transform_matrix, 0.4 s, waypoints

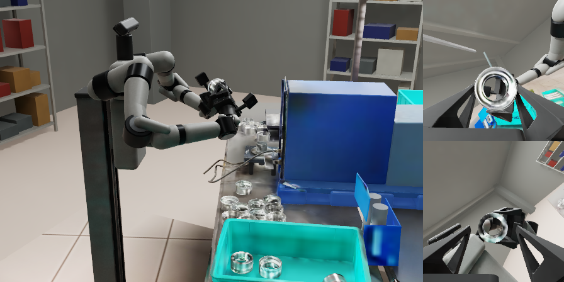R 355 -24 420, -22 86 45, 38 50 -78, 89. L 327 14 428, 18 -82 54, -76 -47 -46, 68. Camera 499 -1749 869, -10 93 -34, 99 11 0
right matrix: 0.900 0.378 -0.217 0.355 -0.003 0.504 0.864 -0.024 0.435 -0.777 0.455 0.420; gripper: 0.089
left matrix: -0.627 -0.758 0.181 0.327 0.329 -0.468 -0.820 0.014 0.706 -0.455 0.543 0.428; gripper: 0.068

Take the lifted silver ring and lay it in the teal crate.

right matrix: 0.899 0.380 -0.216 0.333 -0.004 0.502 0.865 0.005 0.438 -0.777 0.453 0.430; gripper: 0.090
left matrix: -0.628 -0.757 0.180 0.327 0.329 -0.468 -0.820 0.014 0.705 -0.456 0.543 0.429; gripper: 0.050
